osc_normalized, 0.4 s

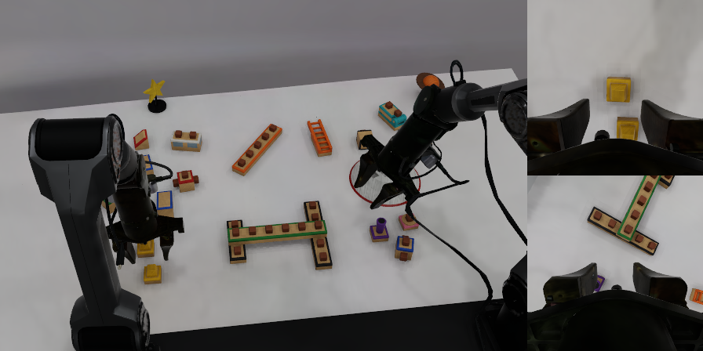R 295 -131 127, -1 42 -91, 89 42 19, 43. L 244 279 71, 1 -6 -100, 0 100 -6, 53. Camera -489 151 1047, 68 -7 -73, -11 -99 0

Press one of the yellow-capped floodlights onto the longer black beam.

[-0.023, -0.340, 0.069, 0.004, -0.078, 0.192, 0.12, -0.016, 0.009, -0.087, 0.050, 0.029, -0.020, -0.08]
